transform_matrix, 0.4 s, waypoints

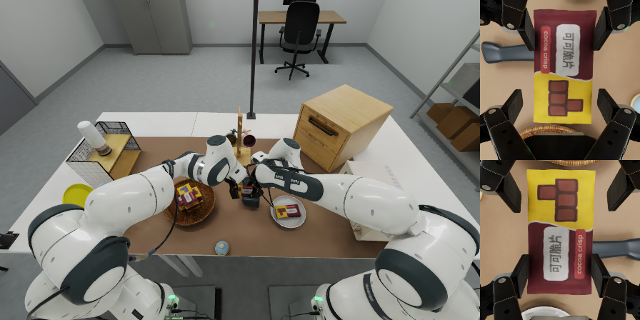R 415 -21 159, -2 41 -91, 100 3 -1, 66. L 418 40 161, 1 -19 -98, -100 -4 -1, 87. Camera -81 17 964, 65 1 -76, 1 -100 -1
right matrix: -0.022 1.000 -0.022 0.415 0.911 0.029 0.411 -0.021 0.411 -0.011 -0.912 0.159; gripper: 0.066
left matrix: 0.034 -0.999 0.012 0.418 -0.981 -0.036 -0.191 0.040 0.191 -0.006 -0.982 0.161; gripper: 0.087

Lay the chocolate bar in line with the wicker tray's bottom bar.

right matrix: -0.023 1.000 -0.020 0.413 0.912 0.029 0.409 -0.023 0.409 -0.009 -0.912 0.160; gripper: 0.026
left matrix: 0.024 -1.000 0.004 0.412 -0.979 -0.024 -0.203 0.041 0.203 0.001 -0.979 0.159; gripper: 0.088
